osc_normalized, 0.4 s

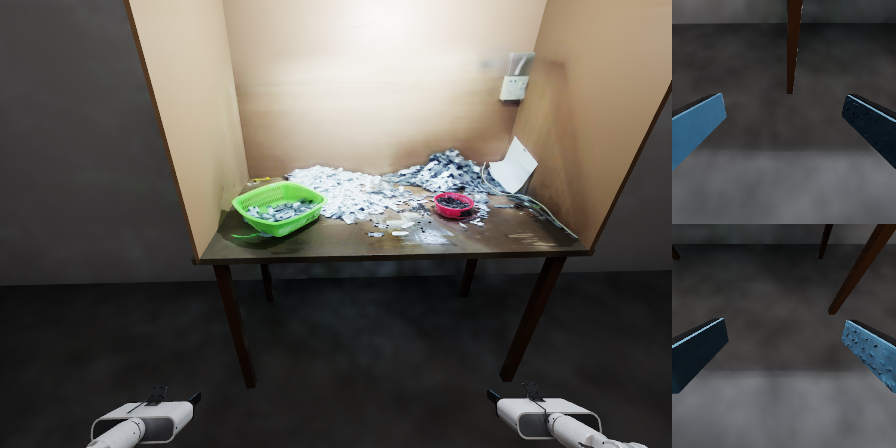R 512 -426 -205, 73 -1 -68, -1 -100 0, 94. L 514 417 -195, 74 2 -67, 2 -100 -1, 94. Base. Camera 51 6 590, 86 0 -52, -1 -100 -2

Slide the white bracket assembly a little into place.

[-0.014, 0.060, 0.071, 0.061, 0.045, -0.175, -1.00, 0.009, -0.142, 0.094, 0.009, -0.010, -0.123, -1.00, 0.000, 0.000, 0.000]
